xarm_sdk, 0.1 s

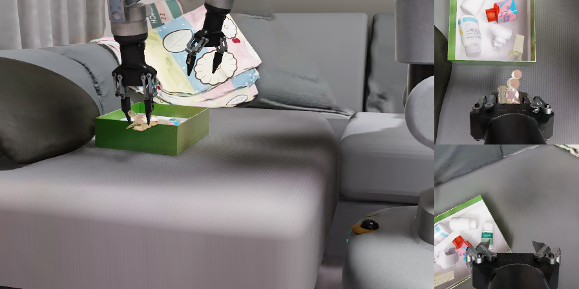R 587 -222 164, 30 -16 -94, -48 -88 0, 89. L 617 128 91, 1 -18 -98, -100 -2 -1, 42. Camera 105 1296 297, 27 -94 -20, -96 -28 0
right.set_servo_cartesian([586.6, -221.8, 164.1, 179.9, -19.9, -28.4])
right.set_gripper_position(729)
left.set_servo_cartesian([616.6, 128.3, 91.3, -179.7, -10.6, -88.6])
left.set_gripper_position(343)

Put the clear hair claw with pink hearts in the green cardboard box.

right.set_servo_cartesian([586.5, -221.7, 164.0, 179.9, -19.9, -28.4])
right.set_gripper_position(733)
left.set_servo_cartesian([615.0, 127.7, 90.2, -179.8, -10.6, -88.6])
left.set_gripper_position(0)
